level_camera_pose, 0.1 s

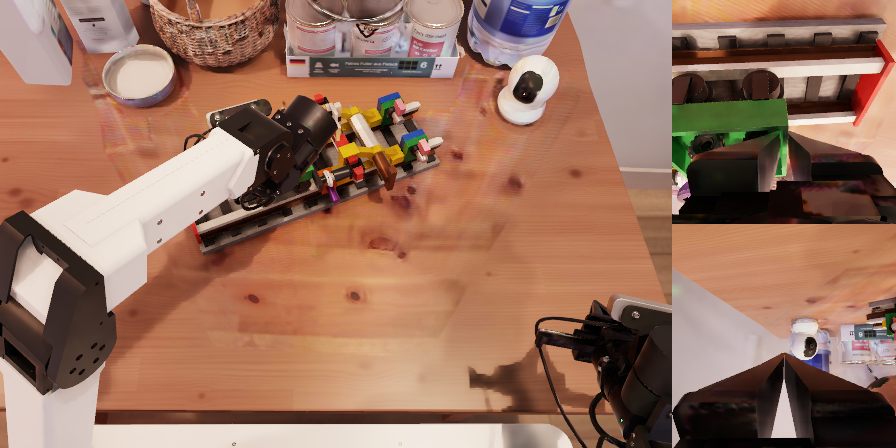R 335 635 203, 15 58 80, -98 0 18, 0. L -106 681 408, -29 84 45, -90 -8 -42, 6. Camera 784, 3 90 44, 100 -3 0
R584659301515558580402500518000 L474670352471584545410492458006

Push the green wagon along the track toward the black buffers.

R584659301515558580402500519000 L478670353477585548409498459005
